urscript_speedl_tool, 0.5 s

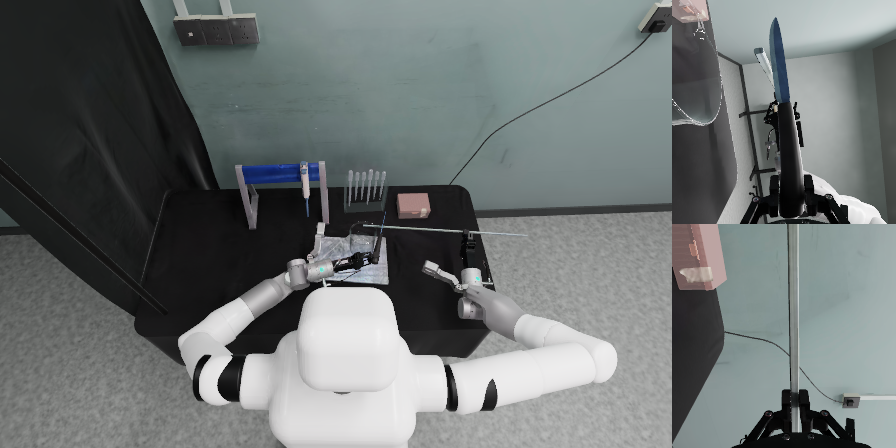R 415 1050 633, 7 0 100, 1 -100 0, 8. L 114 1042 546, 97 -2 24, 1 -99 -11, 23. Camera 1222, 0 84 54, 100 0 0

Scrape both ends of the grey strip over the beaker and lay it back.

speedl(in_tool([0.000, 0.000, 0.000, 0.00, 0.00, 0.00]), a=5) # right
rq_move(255) # right
speedl(in_tool([0.017, -0.003, -0.051, 0.00, 0.00, 0.00]), a=5) # left
rq_move(209) # left
